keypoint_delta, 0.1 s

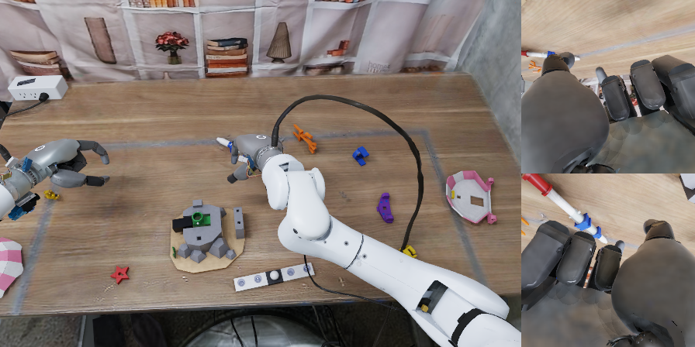R -62 744 525, -32 95 5, -17 0 -99, 37, tips -49 -141 234, -48 -187 234, -14 -138 140, 5 -143 133, 21 -150 124. L -351 721 506, 48 86 13, -26 0 96, 35, tips -67 146 221, -66 190 221, -32 150 130, -10 154 129, 2 168 110. Camera 875, 0 82 57, 100 0 0

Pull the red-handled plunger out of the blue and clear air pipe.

R537512517495495514483495507t500499500i500501500 L500500500499500504501500496t500501500m500500500
